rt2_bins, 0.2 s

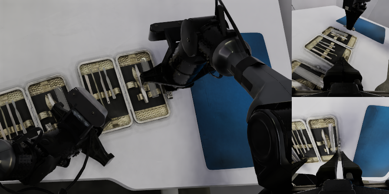R 312 -263 46, -2 0 -100, 18 -98 0, 9. L 243 -134 18, 46 -64 -61, -76 -64 11, 0. Camera 2 -13 851, 32 -23 -92, -6 -97 22

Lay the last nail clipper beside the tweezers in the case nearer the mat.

0 120 141 127 128 128 133 255 128 128 128 128 128 128 255
